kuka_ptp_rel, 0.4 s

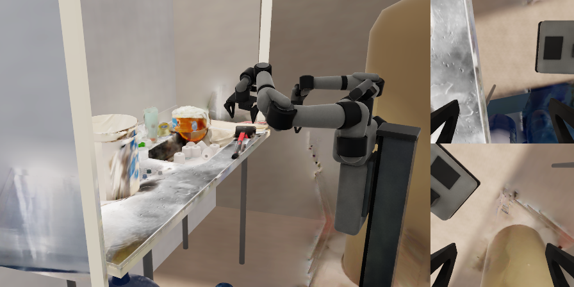R joints -26 99 1 -138 33 77 -71, 410 -341 153, 5 5 -100, 70 -72 0, 89. L joints -87 45 -48 -112 13 61 -88, 478 49 292, 9 -25 -96, -100 -3 -9, 89. Torso joints 600. Base. Camera -285 1545 796, 48 -81 -34, -86 -51 0

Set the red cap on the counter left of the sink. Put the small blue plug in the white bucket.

L: GRIP(89.5)
SET_base({forward 19.0, left -2.9, turn_left 0.60})
